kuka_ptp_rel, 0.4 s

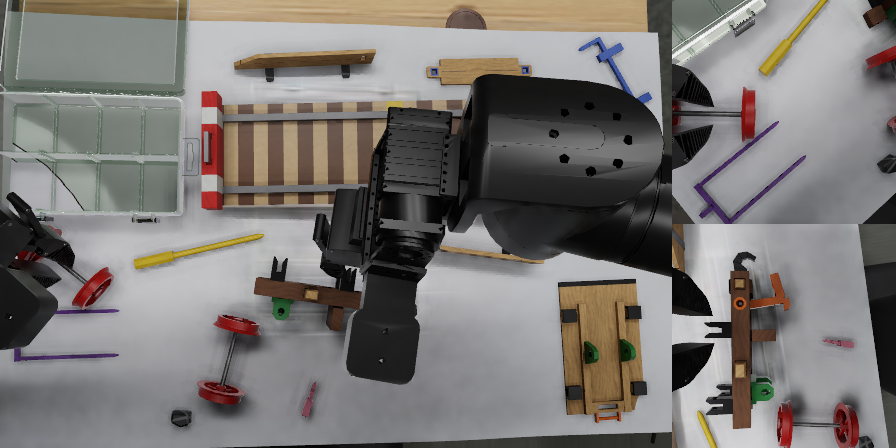R joints -81 -43 98 -115 5 -9 81, 291 -79 93, -23 3 -97, 16 99 0, 22. L joints -32 73 -51 -122 -11 3 -78, 297 239 49, -16 -20 -97, -77 64 -1, 15. Camera 295 -1 699, 7 -10 -99, -1 -100 9

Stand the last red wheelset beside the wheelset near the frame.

R: GRIP(23.2)
L: PTP_REL {A1 0.76, A2 -0.85, A3 -0.84, A4 0.59, A5 -1.43, A6 0.09, A7 1.00}
L: GRIP(15.3)
